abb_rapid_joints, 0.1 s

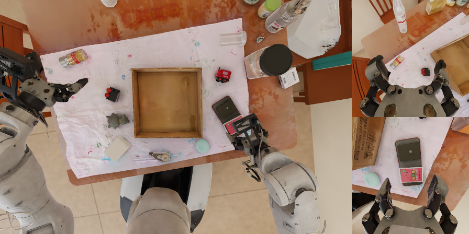R joints -85 -52 76 -118 -54 -9 75, 368 -207 75, 37 28 -89, 60 -80 0, 99. L joints 87 -74 -112 -118 58 -25 -64, 459 353 213, 79 -19 -58, -25 -97 -3, 120. Camera 444 44 706, -13 -2 -99, 18 -98 0
T_ROB_R: MoveAbsJ [-85.3,-52.4,76.4,-118.3,-53.7,-8.6,75.3], vmax, fine, tool0;
T_ROB_R: g_MoveTo 99.5;
T_ROB_L: MoveAbsJ [87.4,-74.2,-112.1,-118.0,58.2,-24.9,-64.4], vmax, fine, tool0;
T_ROB_L: g_MoveTo 120.2;

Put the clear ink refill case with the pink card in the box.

T_ROB_R: MoveAbsJ [-84.4,-50.7,74.5,-117.8,-52.5,-8.0,75.0], vmax, fine, tool0;
T_ROB_R: g_MoveTo 99.0;
